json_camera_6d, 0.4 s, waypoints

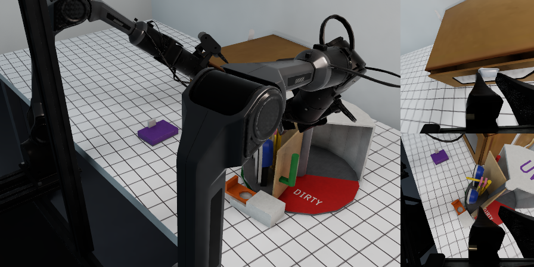R 181 -14 830, -14 42 90, 97 -13 21, 36. L 33 -155 1196, 51 20 83, 54 68 -50, 32. Camera 626, 0 -85 -53
{"right": {"position": [0.181, -0.014, 0.830], "rotation": [-0.202, -0.899, 0.388, 0.969, -0.126, 0.212], "gripper": 0.036}, "left": {"position": [0.033, -0.155, 1.196], "rotation": [0.670, -0.703, -0.239, 0.537, 0.681, -0.497], "gripper": 0.032}}

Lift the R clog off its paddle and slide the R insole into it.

{"right": {"position": [0.160, -0.042, 0.884], "rotation": [-0.125, -0.878, 0.463, 0.991, -0.084, 0.107], "gripper": 0.048}, "left": {"position": [0.002, -0.144, 1.177], "rotation": [0.669, -0.704, -0.239, 0.540, 0.681, -0.495], "gripper": 0.000}}
